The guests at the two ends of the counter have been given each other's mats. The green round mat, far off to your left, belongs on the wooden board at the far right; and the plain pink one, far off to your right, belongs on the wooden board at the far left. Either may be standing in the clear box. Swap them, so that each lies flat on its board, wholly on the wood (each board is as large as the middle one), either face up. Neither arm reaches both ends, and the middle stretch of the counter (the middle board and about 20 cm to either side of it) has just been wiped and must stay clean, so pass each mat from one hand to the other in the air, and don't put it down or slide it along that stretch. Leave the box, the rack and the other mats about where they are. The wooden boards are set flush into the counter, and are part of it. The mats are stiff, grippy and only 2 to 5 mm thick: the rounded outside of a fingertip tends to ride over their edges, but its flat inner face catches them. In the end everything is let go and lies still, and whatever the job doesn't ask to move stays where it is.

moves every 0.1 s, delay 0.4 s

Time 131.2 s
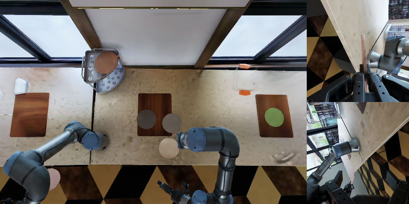C578 R513820186420540544521588458088 L309830185543553573524416548006

L497500503
hold
hold
hold
L492504509499499500495
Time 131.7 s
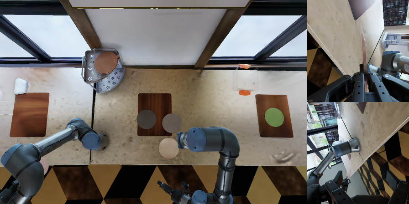C578 R513820186420540544521588458088 L295828197542553574526415546006

L471515535496497500495
L445529573493493501495
L426538611492489502495
L423538640493487503495
L452523596496491502495
L462517605499492501495
L468514620501491501495
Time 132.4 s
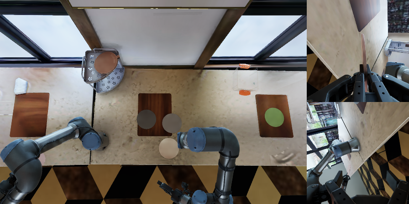C578 R513820186420540544521588458088 L277837219536558573523419554006

L475511606502493501495
L487504591503494501495
L494501582504496500495
L498501583504496500495
L500499535
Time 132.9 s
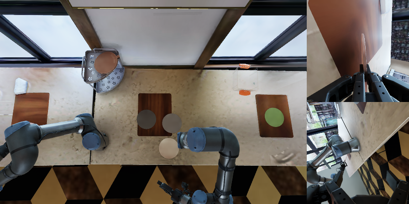C578 R513820186420540544521588458088 L255848274524560576516420558006

L501498508
L500498500
hold
hold
hold
